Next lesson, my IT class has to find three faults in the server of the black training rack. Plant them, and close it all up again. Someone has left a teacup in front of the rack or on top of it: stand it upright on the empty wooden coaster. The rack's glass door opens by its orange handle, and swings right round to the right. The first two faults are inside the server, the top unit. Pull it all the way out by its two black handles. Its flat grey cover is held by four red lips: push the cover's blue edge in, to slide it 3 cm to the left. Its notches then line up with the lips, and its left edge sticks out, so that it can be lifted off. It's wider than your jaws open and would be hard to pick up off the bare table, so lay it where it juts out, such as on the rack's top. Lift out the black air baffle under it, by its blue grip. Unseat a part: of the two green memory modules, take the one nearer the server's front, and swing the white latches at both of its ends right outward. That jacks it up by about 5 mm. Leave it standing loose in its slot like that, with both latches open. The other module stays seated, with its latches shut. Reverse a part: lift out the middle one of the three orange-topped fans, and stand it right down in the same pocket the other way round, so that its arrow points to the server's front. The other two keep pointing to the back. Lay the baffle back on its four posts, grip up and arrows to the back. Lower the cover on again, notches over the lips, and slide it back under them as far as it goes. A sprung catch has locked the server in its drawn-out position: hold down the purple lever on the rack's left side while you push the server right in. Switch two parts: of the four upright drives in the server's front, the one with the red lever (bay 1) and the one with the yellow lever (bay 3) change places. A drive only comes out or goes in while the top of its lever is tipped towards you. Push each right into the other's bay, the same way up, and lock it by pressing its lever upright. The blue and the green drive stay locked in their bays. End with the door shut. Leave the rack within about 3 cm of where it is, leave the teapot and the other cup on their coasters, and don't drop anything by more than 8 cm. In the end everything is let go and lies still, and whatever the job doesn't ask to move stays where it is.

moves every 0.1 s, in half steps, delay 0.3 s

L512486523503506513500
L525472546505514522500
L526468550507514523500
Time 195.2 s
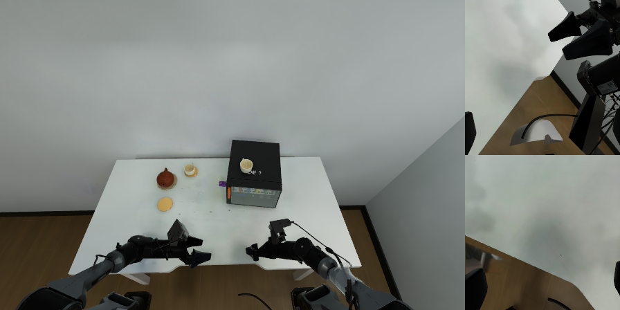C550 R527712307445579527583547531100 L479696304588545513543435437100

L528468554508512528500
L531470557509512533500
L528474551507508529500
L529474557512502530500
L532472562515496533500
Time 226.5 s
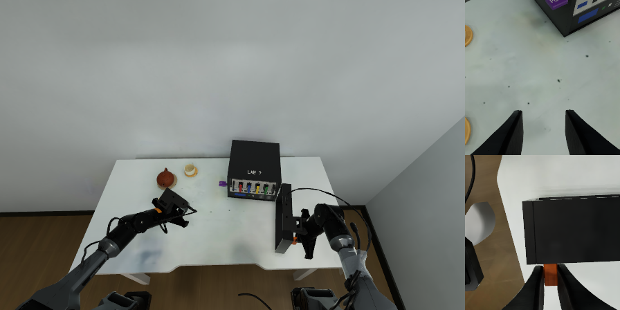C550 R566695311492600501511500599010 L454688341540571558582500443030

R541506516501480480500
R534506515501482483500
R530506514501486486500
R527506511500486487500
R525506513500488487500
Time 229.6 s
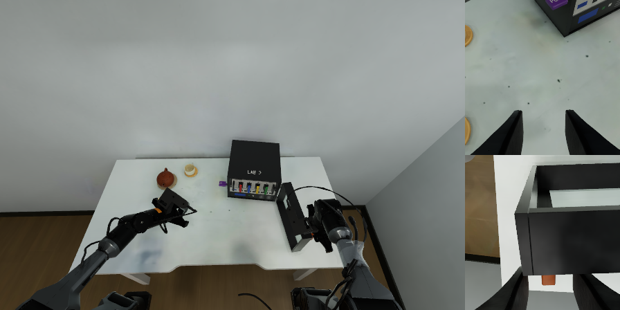C550 R581696315517599503485500599034 L454688341540571558582500443030

R513466506518502497500 L555504521483496502500
R519454508525502495500 L568508527476494504500
R512448510530506498500 L570514531477490507500
R501444514532510502500 L571516530480486509500
R493444518532512505500 L566516530484484510500
R486442520535514508500 L567516532488478511500
R484442520535518511500 L569516536493474512500
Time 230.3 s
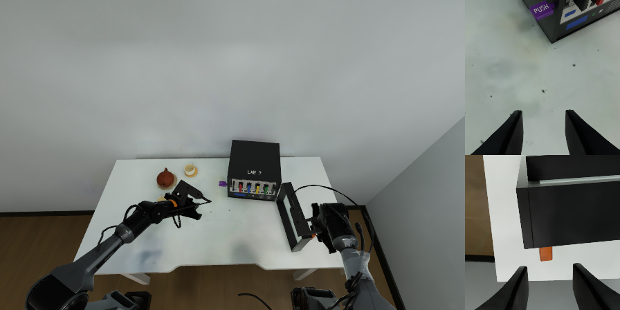C550 R583689316518597515487487598034 L468687346537578551584495446030

R482444522534518512500 L567514534497472510500
R478440524536518516494 L566514536502470507500
R475436524537520518494 L568512537508466506500
R477444522533516517500 L554512531507470504500
R475440524533520519500 L554510531512468502495
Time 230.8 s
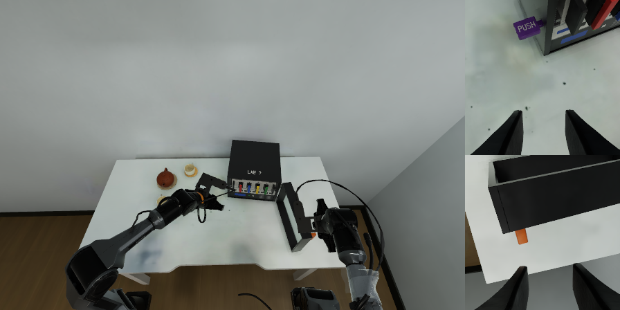C550 R581680319516593532498468595032 L483689353524582552592499460030

R469436526537522525500 L557510534516464500495
R463430529537524530494 L563508536521462496500
R461430532536526535494 L565508535525462495500
R458434533532526539493 L538506523518474497500
R457438534531526541500 L514506514511486499500
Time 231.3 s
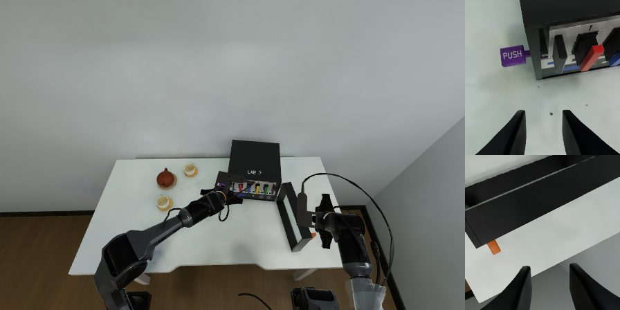C550 R577671323510587549516450585026 L497690359511577563598501481026

R455446533526526544494 L497504510504494501500
R455452533523526545500 L492504509
R455464533516526547495 L494504508
R454472535510526547500 L494504508
R454484535505528548495 L494504508
